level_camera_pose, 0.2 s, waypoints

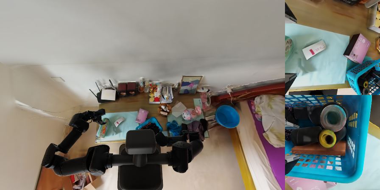R 90 1272 189, -10 95 29, -56 -30 77, 52. L -322 1156 260, 49 87 10, 20 0 -98, 90. Camera 1396, 1 92 39, 100 -1 0
R522818297490595529444470577052 L419789315549587510520500402090

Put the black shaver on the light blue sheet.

R524825297489595529444471577052
